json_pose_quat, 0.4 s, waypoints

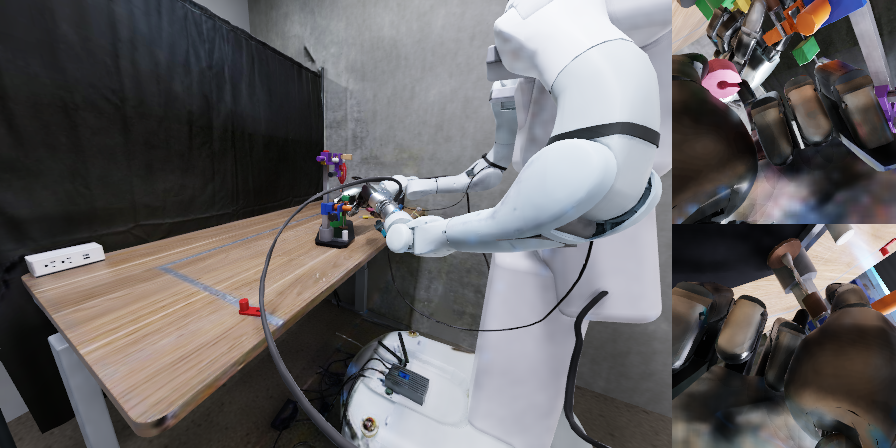R 465 25 104, -13 85 -52, -99 -16 -1, 26, tips -22 -143 244, -21 -179 244, -5 -143 145, 21 -137 143, 37 -147 131. L 372 6 129, 67 -54 -51, 54 -12 83, 29, tips -43 147 230, -43 188 229, -20 155 132, 0 156 130, 15 166 116. Camera 20 779 294, 52 -82 -26, -84 -54 0
{"right": {"position": [0.465, 0.025, 0.104], "rotation": [0.322, -0.666, 0.561, 0.372], "gripper": 0.026, "thumb": [-0.022, -0.143, 0.244], "index": [-0.021, -0.179, 0.244], "middle": [-0.005, -0.143, 0.145], "ring": [0.021, -0.137, 0.143], "little": [0.037, -0.147, 0.131]}, "left": {"position": [0.372, 0.006, 0.129], "rotation": [0.469, 0.732, 0.468, 0.158], "gripper": 0.029, "thumb": [-0.043, 0.147, 0.230], "index": [-0.043, 0.188, 0.229], "middle": [-0.020, 0.155, 0.132], "ring": [0.000, 0.156, 0.130], "little": [0.015, 0.166, 0.116]}}

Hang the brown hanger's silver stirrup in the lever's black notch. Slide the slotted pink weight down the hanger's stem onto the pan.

{"right": {"position": [0.466, 0.018, 0.104], "gripper": 0.031, "thumb": [-0.023, -0.142, 0.244], "index": [-0.021, -0.180, 0.244], "middle": [-0.005, -0.142, 0.145], "ring": [0.021, -0.138, 0.143]}, "left": {"gripper": 0.000}}
